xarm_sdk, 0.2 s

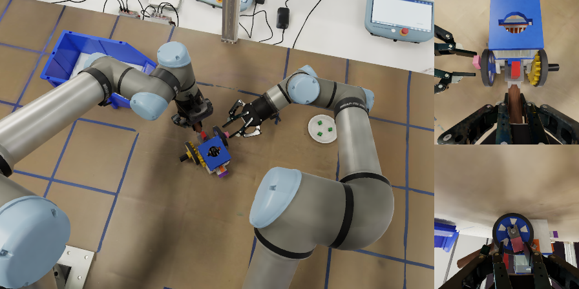R 594 -89 78, -57 69 -45, -73 -68 -10, 40. L 584 21 92, -18 -17 -97, -68 73 0, 23. Camera 256 -122 972, 30 7 -95, 22 -98 0
right.set_servo_cartesian([594.2, -89.2, 77.9, -166.9, 62.8, -35.5])
right.set_gripper_position(384)
left.set_servo_cartesian([584.3, 20.8, 91.6, -180.0, -14.3, -137.0])
left.set_gripper_position(220)

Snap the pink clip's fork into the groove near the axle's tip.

right.set_servo_cartesian([600.7, -97.0, 82.6, -166.8, 62.8, -35.5])
right.set_gripper_position(385)
left.set_servo_cartesian([584.2, 20.8, 91.3, -180.0, -14.4, -137.0])
left.set_gripper_position(3)
